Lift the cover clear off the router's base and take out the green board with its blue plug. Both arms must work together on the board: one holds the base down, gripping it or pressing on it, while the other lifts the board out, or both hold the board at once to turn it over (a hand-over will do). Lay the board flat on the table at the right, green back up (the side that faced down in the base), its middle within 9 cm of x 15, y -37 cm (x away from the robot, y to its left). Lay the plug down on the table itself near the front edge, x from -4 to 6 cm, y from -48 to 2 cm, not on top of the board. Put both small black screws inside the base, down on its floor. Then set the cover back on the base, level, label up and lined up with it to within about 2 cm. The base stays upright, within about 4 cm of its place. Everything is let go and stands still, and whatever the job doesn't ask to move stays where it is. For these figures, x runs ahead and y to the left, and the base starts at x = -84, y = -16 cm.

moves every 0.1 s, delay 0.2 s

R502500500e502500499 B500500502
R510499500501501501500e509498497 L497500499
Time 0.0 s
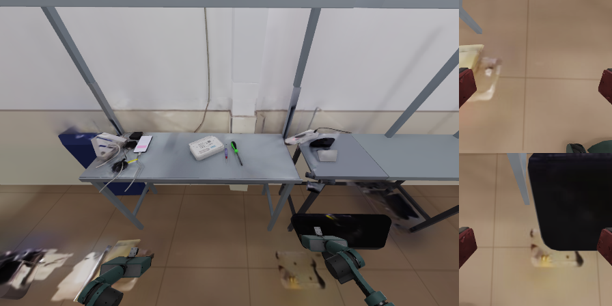C544 R601709320499586551600502498086e609635210 L400714300500586551600499501086e395634191 E500544

R518496499503503503500e518496493 L497500499
R527493497504504504500e527494488 L498501499
R533490495505504505500e534490485 L498501499
R538485495506504506500e541486483 L498500499
R540479494507505507500e547480481
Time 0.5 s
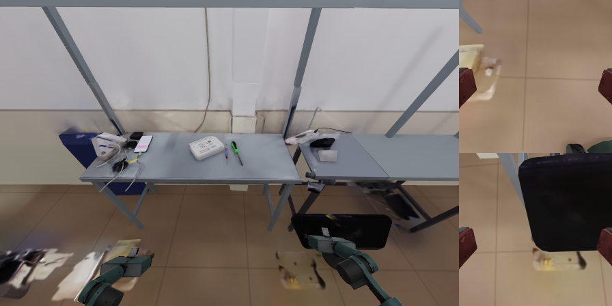C544 R610706318496583556599510494086e620632205 L400714300500586551600499501086e395634192 E500544

R540472493507505509500e551473480
R539466492507504510500e553466480
R536460491507504511500e554459481
R531455490506503513500e554451484
R525449491506503514500e552443489
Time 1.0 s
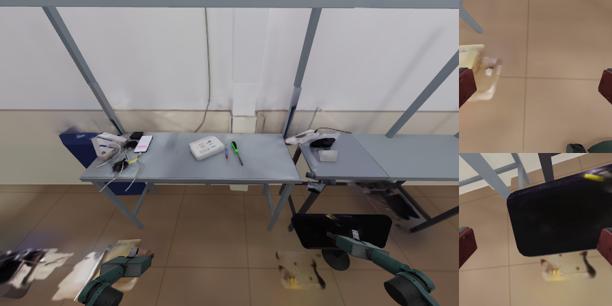C544 R629689314485572567594531487086e645616196 L399714300500586551600499501086e395634192 E500544

R518447491504503515500e548437493
R511446491502503515500e544432500
R504446493501504516500e538429506
R499448493499502516500e531427513
R495451493497503516500e524427519
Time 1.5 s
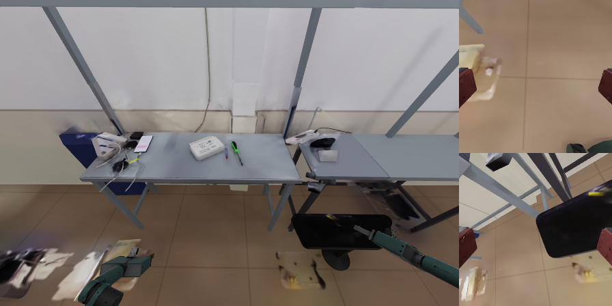C544 R635658309468560573575563482086e671579195 L399714300500586551600499501086e395634192 E500544

R490454494496503515500e517428524
R488456495494507518500e511426532
R489464498494507514500e504435534
R489473498493507511500e498444535
R490477499493507510500e494450536
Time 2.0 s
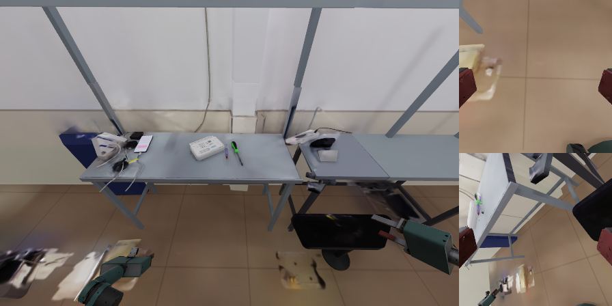C544 R628637305458556572551580468086e678544208 L399714300500586551600499501086e395634192 E500544

R491482500493507509500e490457535
R493487500494506506500e489465532
R494490500495506505500e489472527
R496492501497505503500e490479522
R497495501498503502500e492485517
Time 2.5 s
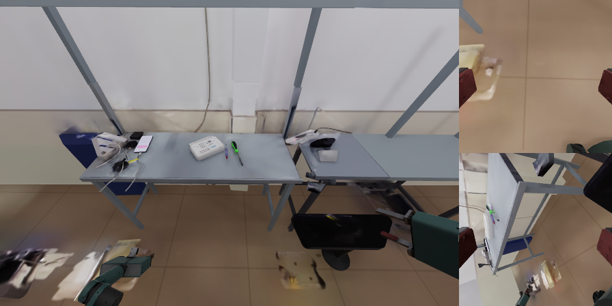C544 R624629305459558570534582453086e674526222 L399714300500586551600499501086e395634192 E500544

R498497501e495491510
R500498501e498497503
R501499502
R501499502
R500498502
